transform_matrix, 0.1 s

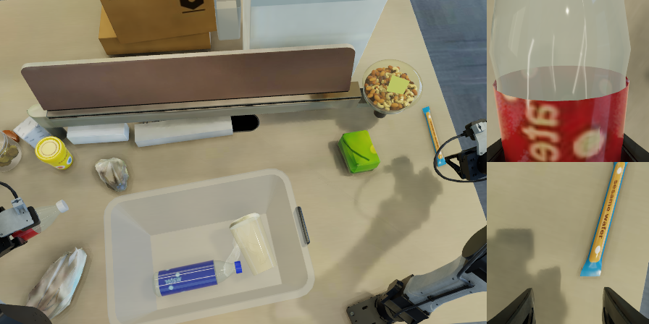R 269 -619 115, 56 1 -83, 1 -100 -1, 47. L 470 484 96, 20 -14 -97, -96 -22 -17, 54. Camera 112 30 951, 37 -14 -92, -35 -94 0
right matrix: 0.825 0.005 0.565 0.269 0.000 -1.000 0.009 -0.619 0.565 -0.007 -0.825 0.115; gripper: 0.047
left matrix: 0.186 -0.962 0.201 0.470 -0.966 -0.217 -0.141 0.484 0.179 -0.168 -0.969 0.096; gripper: 0.054

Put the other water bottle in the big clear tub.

right matrix: 0.825 0.006 0.565 0.269 0.001 -1.000 0.009 -0.618 0.566 -0.007 -0.825 0.115; gripper: 0.048
left matrix: 0.147 -0.939 0.310 0.470 -0.971 -0.198 -0.138 0.450 0.190 -0.280 -0.941 0.171; gripper: 0.013
